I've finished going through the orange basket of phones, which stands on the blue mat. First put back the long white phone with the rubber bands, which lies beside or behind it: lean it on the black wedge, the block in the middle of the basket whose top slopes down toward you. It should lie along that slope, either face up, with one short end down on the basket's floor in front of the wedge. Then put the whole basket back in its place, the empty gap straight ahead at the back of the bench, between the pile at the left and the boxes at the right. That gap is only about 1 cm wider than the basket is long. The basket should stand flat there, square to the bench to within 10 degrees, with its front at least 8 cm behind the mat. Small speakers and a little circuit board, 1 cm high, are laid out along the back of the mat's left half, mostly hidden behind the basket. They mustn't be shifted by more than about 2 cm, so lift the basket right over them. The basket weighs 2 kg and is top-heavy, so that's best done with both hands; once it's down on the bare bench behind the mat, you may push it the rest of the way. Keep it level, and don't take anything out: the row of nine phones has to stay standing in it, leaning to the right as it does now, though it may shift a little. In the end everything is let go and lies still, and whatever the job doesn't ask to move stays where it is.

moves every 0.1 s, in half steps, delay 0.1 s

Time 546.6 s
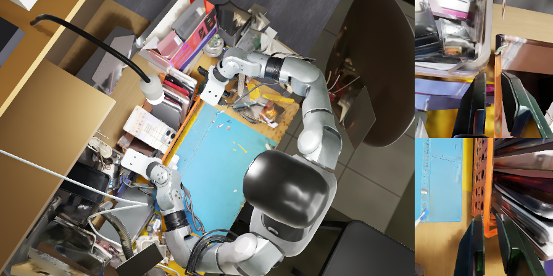C579 R489771333448580471418463544011e557723329 L439771289432559545547488587014e483742224

R515506495507500505500 L533484506506506499500
R520508494507500505500 L542486506504506499500
R520506494509502506500 L549488511504508499500
R520506494509502506500 L551488512504510499500
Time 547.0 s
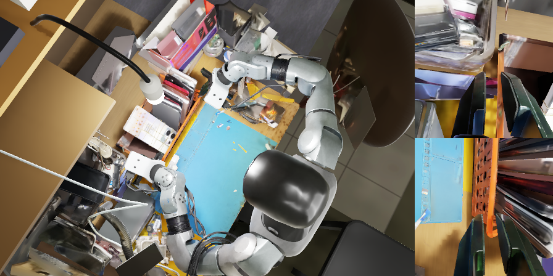C579 R490771332443578474421456543011e561723329 L442769287430557543545489589015e484743222

R519506495507500503500 L547490511504510499500
R515506495507500503500 L546494513502510498500
R515508497508500501500 L549498511502510498500
R515512495508502501500 L551500510502510498500
